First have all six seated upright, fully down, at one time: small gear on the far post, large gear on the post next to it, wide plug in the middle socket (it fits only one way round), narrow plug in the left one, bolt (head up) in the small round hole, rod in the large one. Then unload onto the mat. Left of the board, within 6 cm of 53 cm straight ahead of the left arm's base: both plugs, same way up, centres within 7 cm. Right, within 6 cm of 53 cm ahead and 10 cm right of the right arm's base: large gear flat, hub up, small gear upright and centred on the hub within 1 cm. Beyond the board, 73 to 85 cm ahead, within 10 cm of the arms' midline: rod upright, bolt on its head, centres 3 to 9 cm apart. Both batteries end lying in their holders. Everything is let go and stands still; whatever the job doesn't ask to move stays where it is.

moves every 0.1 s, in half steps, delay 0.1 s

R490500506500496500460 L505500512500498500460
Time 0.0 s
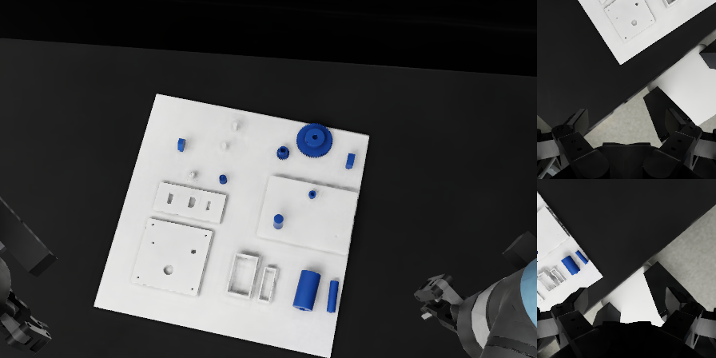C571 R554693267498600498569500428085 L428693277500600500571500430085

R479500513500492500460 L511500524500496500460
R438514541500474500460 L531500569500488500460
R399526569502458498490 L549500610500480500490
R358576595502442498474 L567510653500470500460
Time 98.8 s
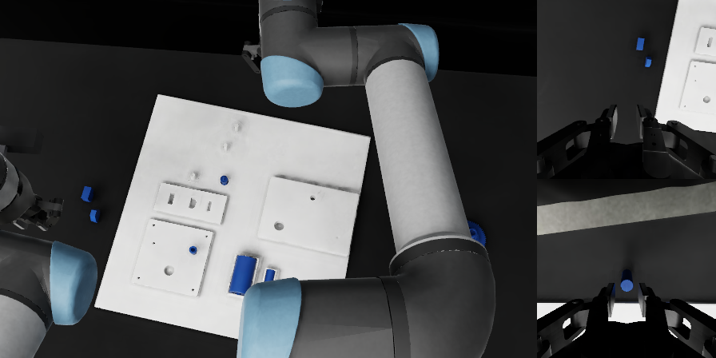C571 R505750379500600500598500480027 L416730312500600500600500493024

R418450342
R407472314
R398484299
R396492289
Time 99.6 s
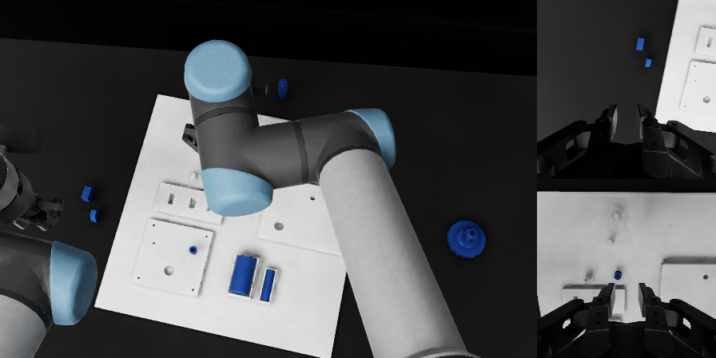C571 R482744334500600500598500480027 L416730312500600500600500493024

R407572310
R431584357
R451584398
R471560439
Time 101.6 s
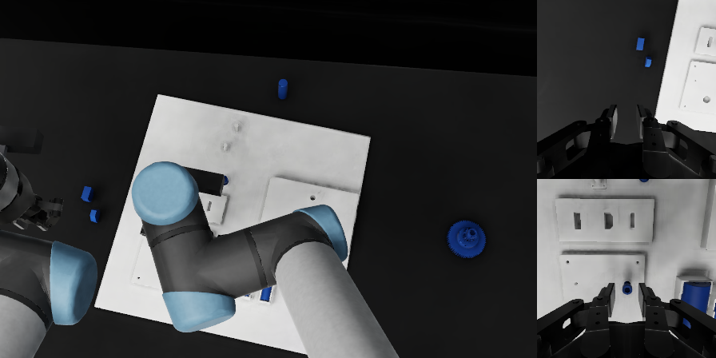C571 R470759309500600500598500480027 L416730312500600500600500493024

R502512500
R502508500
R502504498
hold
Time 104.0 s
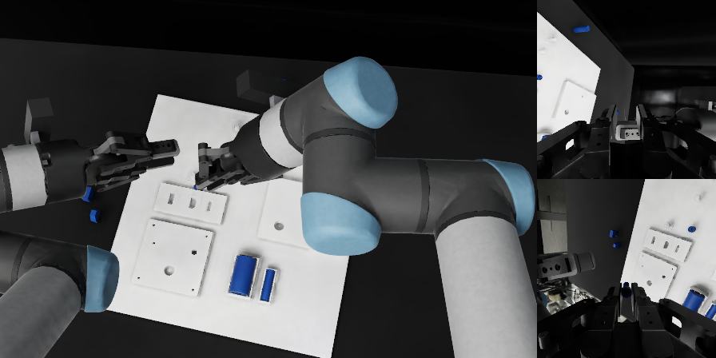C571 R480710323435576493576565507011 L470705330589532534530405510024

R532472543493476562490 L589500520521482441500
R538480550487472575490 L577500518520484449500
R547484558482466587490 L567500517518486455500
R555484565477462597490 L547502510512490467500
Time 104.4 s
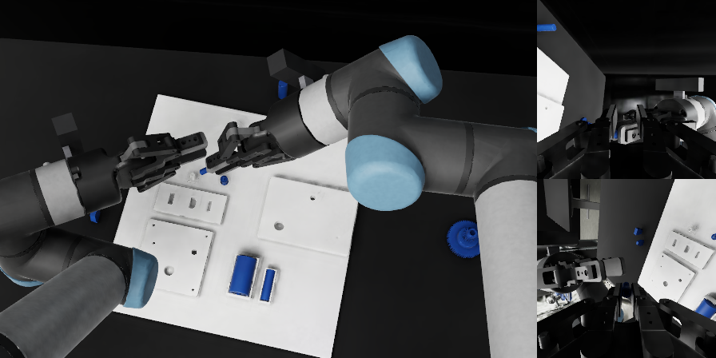C571 R484707327419556481555583511011 L479704332590509542509400503024

R559484569471462601490 L528502507509494480500
R557484565470466593490 L516504503504498490500
R555482565470470587490 L512504497
R500500500500500500490 L500500500500500500500
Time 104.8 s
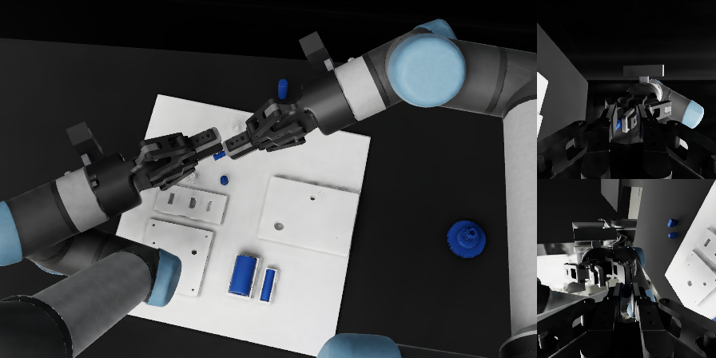C571 R489707333410524463523597507011 L482704333589500545500400500024

R500500500500500500490 L500500500
R491502488507506484490 L500498508
R489502486507508482490 L500498508
R490498490505506488490 L500496508
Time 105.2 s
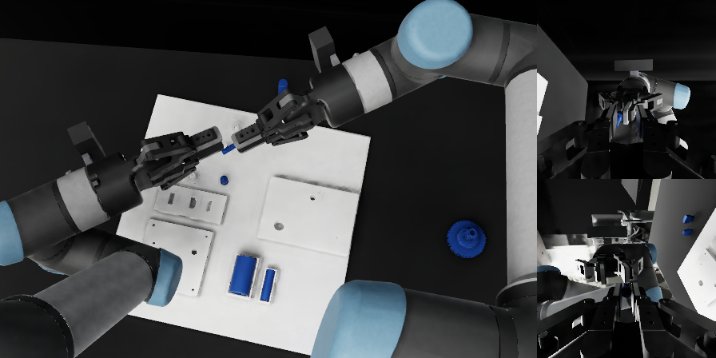C571 R490707333410521461520598506011 L483704334589501545501400500024

R492496494504504494490 L500496506
R494496496 L498498504
R494494498
R496496498
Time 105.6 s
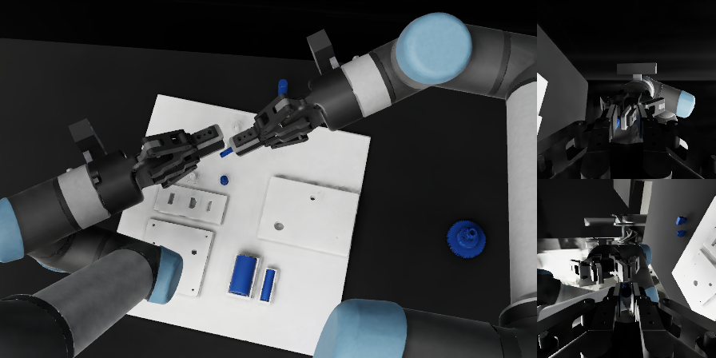C571 R490707333410524463523597507011 L483704334590501545501400501024

R496496498
hold
hold
hold
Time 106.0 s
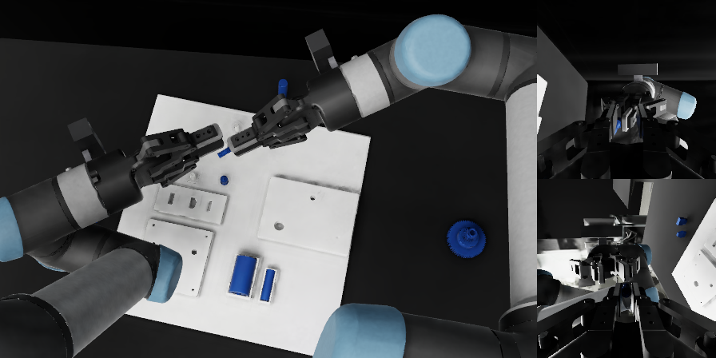C571 R489706332410524463523597507011 L482703335589501545501400500024

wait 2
R512500505
R522502509
R527500515498498504490
R529502517496496508490
R525496525491492526490
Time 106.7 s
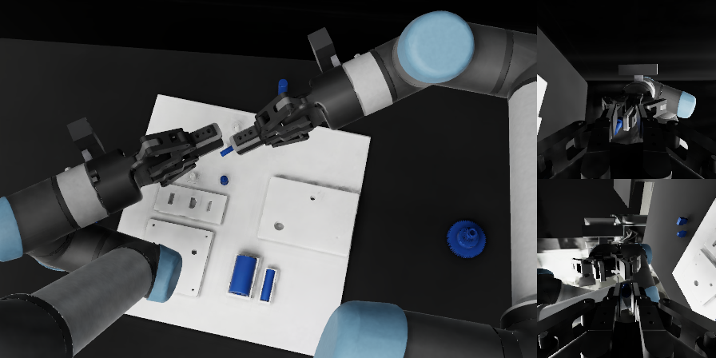C571 R491706333410523463522597507011 L482703335589501545501400500024

R519492531486488541490
R513492529484488543490
R511492526486490539490
R507496518489492527490
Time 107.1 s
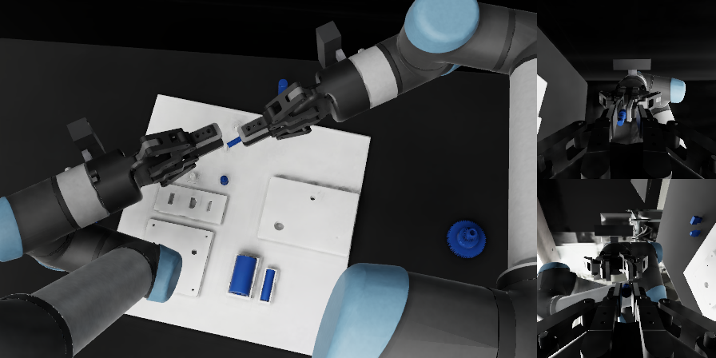C571 R493705336410507458507600503011 L482703335589501545501400500024

R505500512493496516490
R502502506496498508490
R502504504
R502506502
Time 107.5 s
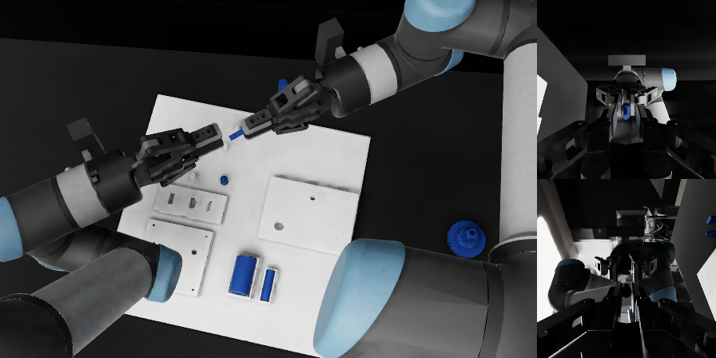C571 R493704338410500456500600500011 L482704335589501545501400500024

R502506502
R502506500
R502504500
hold
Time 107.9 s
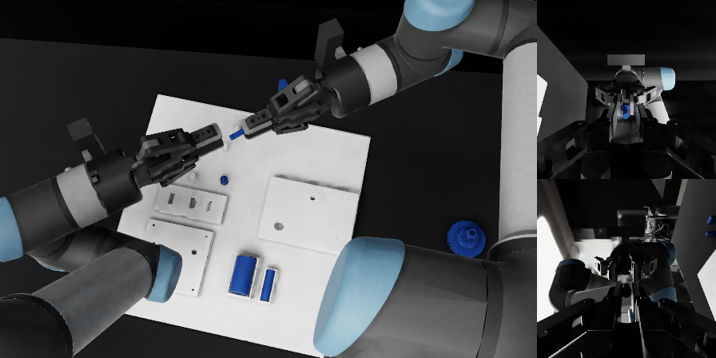C571 R493705338410500456500600500011 L482704335589501545501400500024

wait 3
L506502494502490498500
L511504485502482498500
L526504493502480498500
L536502500502480498500
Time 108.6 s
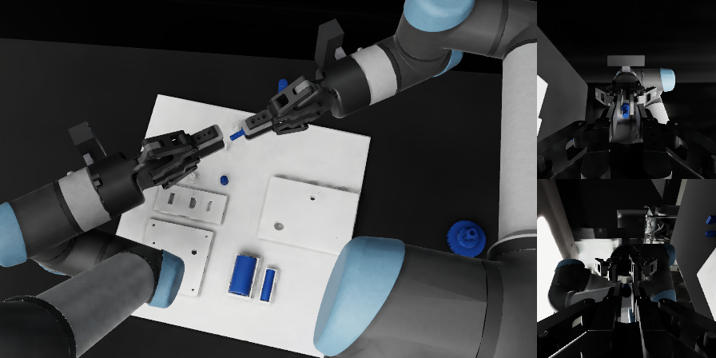C571 R493705338410500456500600500011 L483704334588501547501400500024

L534498506502486498500
L528496507502490498500
L518494505
L510494504
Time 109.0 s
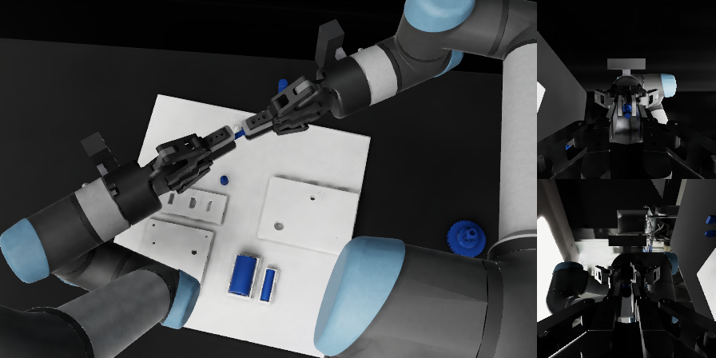C571 R493705338410500456500600500011 L487705334584500554500400500024

L506496502500500500476
L502498500500500500476
L502498500500500500476
L500496500
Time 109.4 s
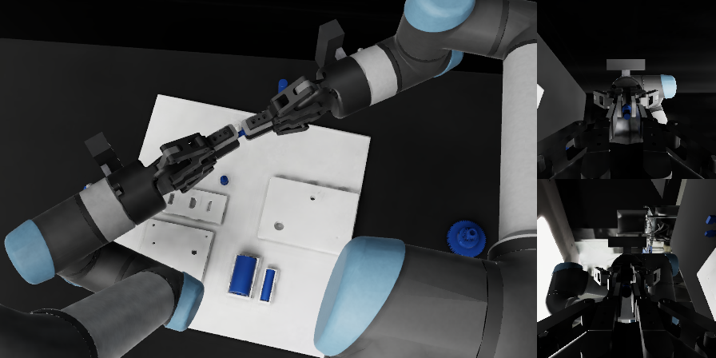C571 R493705338410500456500600500011 L488705335584500554500400500012

L500496500500500500488
L500496500500500500493
L500496500500500500493
L500498500500500500493
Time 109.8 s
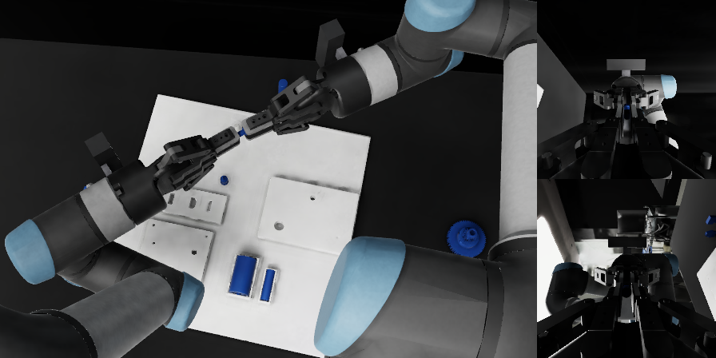C571 R493705338410500456500600500011 L488705335584500554500400500007

hold
hold
R498500500500500500515
R498500500500498500515
R500500500500500500515
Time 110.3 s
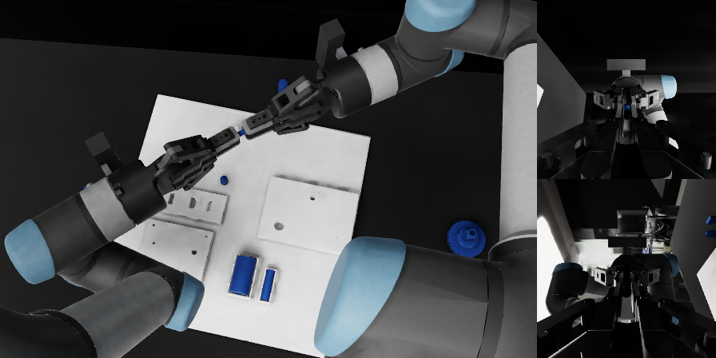C571 R494705338410500456500600500011 L488704335584500554500400500007

R500500500500500500515
R518502503502500498540 L488500495500502502493
R536502506502502494534 L476500491498502504493
R578504488511508475534 L474502511487506523493
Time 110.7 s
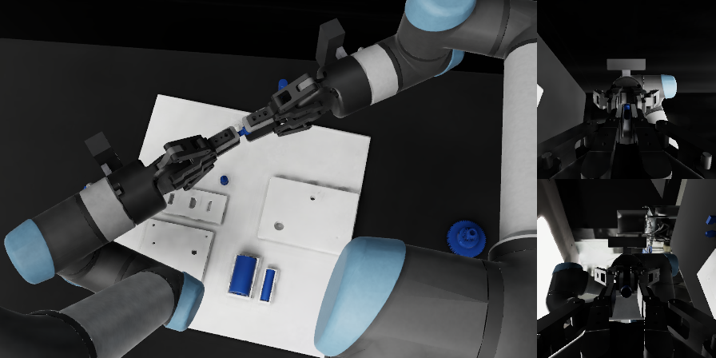C571 R494705338410500456500600500026 L487704334584500554500400500007

R615504469518514457534 L476504533476508541493
R647506441527522435521 L489506567465512562493
R670508418532530418505 L498508586457514574493
R637506430527526431500 L502504576463514564493
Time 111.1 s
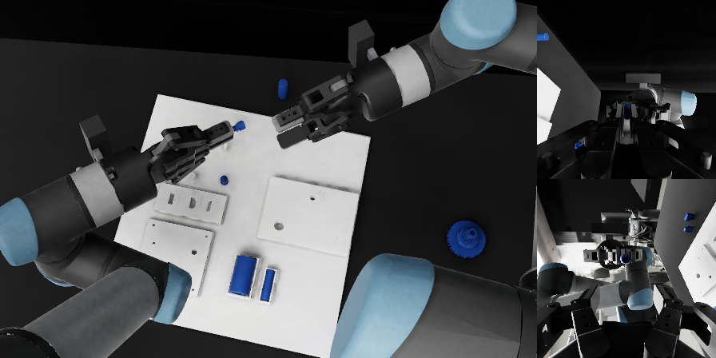C571 R508705334410521462519598508060 L486705339584520550518402510007

R644508419527528425500 L506504588461516572493
R652508413524530419500 L509504598458518580493
R668510402524534409500 L511530610456518590493
R683510393523536399500 L512556618453520598493
